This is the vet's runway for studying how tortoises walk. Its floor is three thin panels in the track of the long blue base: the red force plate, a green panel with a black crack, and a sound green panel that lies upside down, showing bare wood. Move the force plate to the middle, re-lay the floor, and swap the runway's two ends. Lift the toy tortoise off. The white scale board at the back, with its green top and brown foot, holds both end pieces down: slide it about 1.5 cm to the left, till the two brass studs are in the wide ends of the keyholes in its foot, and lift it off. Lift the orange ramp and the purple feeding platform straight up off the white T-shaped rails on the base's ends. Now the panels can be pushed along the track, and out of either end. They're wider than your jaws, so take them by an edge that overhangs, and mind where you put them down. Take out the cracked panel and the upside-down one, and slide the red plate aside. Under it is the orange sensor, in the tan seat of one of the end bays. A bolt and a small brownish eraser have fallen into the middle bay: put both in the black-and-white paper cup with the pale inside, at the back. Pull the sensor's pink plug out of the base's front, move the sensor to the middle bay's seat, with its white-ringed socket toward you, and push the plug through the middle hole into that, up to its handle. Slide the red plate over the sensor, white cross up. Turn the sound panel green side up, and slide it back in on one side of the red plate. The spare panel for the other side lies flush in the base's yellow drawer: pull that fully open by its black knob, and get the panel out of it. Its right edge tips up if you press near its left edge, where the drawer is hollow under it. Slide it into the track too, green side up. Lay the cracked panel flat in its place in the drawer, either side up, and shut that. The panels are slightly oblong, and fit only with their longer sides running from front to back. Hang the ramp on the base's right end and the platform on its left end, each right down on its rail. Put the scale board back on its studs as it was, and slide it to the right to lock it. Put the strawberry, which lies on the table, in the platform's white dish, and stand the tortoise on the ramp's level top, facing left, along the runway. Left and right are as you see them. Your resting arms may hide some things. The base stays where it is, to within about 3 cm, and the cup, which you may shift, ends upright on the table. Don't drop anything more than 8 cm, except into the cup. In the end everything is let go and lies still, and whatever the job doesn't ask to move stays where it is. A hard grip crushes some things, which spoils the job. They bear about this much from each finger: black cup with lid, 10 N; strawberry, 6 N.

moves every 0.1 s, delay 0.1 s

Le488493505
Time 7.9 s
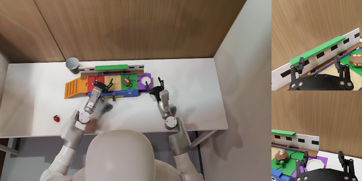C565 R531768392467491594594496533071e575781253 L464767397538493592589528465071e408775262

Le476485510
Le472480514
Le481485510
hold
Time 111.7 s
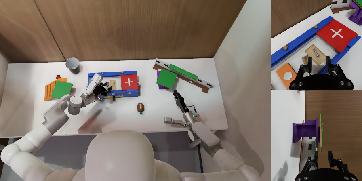C565 R564784380460500592500400500024e620742258 L466778388553551568579501438033e380736282

L491511513500488499500
L489515518501485498500
L494520516500489499500
L499521512499493499500
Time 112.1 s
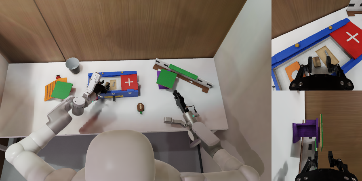C565 R564784380460500592500400500024e620742258 L462782394541550576588501453033e383739283

L501518509500497499500
L502517505
L502514502
L502512501
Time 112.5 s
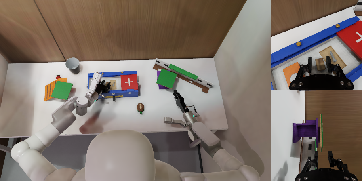C565 R564784380460500592500400500024e620742258 L462788398538549578590500456033e386742285

L501509500
L501507500
L501504499499500500479
L501502499499500500479
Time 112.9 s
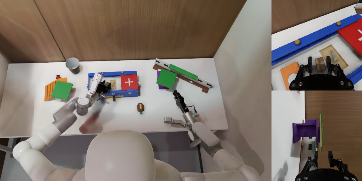C565 R564784380460500592500400500024e620742258 L463790399538550578590500456030e387743286

L500502499500500500485
L500501499500500500492
L500501499500500500492
L500502499500500500492
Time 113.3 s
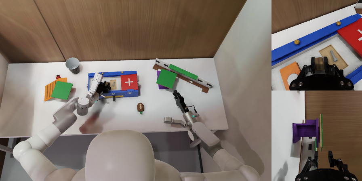C565 R564784380460500592500400500024e620742258 L463791398538550578590500456021e387743286

L500502499
L500502499
L500502499
L500502499
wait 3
L500497499
L500493499
L496483502499499500490
L492474506
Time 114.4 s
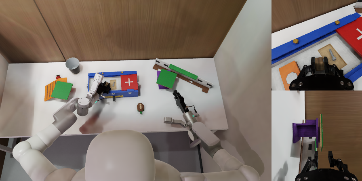C565 R564784380460500592500400500024e620742258 L463790398538551578590500456021e387743286

L478470516501495500490
L466472522500492500490
L455475528499489500490
L450477532499488501490
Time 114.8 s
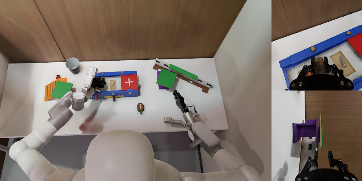C565 R564784380460500592500400500024e620742258 L453781404531552580593500463020e385740287

L448484533499487501490
L448487534500487500490
L449493533499487499490
L449495532499487499490
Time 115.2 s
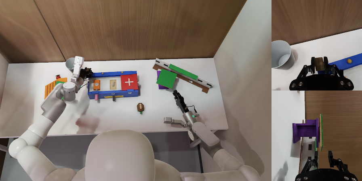C565 R564784380460500592500400500024e620742258 L432776416516554583598501481020e386737290

L451501532499488500490
L451506532499488500490
L459511526499490500490
L468513520499492500490
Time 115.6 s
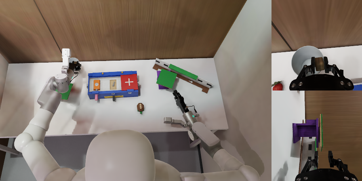C565 R564784380460500592500400500024e620742258 L412778429502555583600501498020e391736295

L483511511499496499490
L494507505
L499503502
hold
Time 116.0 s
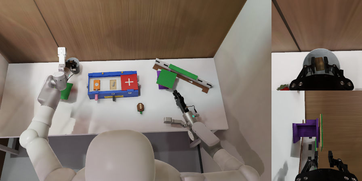C565 R564784380460500592500400500024e620742258 L405783432498556583600500503020e395736299

hold
hold
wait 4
L500499500500500500522
L500499500500500500522
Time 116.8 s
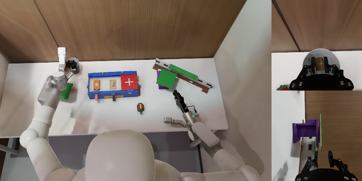C565 R564784380460500592500400500024e620742258 L406783433498556583600500503022e396736299

L500499500500500500517
hold
hold
hold
